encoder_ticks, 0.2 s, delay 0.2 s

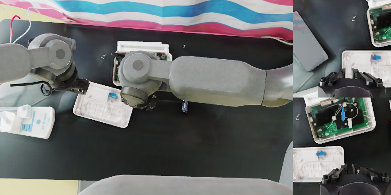R joints 2 66 -64 101 156 7 77, 332 24 57, -2 6 -100, -25 -97 -6, 16. L joints -28 -44 97 -101 -138 35 -41, 373 191 49, -1 -7 -100, -24 -97 7, 18. Camera 114 -10 1088, 23 1 -97, 3 -100 0
2075,2794,1317,3198,3819,2126,2925,16,1733,1546,3152,894,480,2451,1580,18

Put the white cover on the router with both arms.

2067,2832,1301,3188,3789,2156,2919,16,1688,1549,3216,884,484,2437,1622,19
